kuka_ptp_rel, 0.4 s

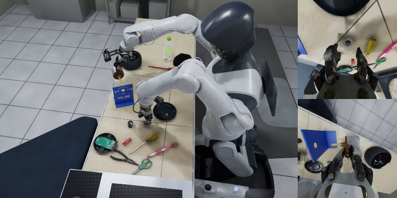R joints 44 -82 -66 -55 57 -6 52, 636 -182 194, 39 9 -92, 41 -91 8, 15. L joints -53 -97 69 -93 36 -38 15, 410 96 59, 0 0 -100, -69 72 0, 52. Camera 291 835 1122, 9 -64 -76, -99 -15 1

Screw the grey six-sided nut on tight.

R: PTP_REL {A1 0.60, A2 -0.93, A3 0.82, A4 -2.15, A5 0.68, A6 2.54, A7 -0.56}
R: GRIP(0.0)
L: GRIP(52.0)
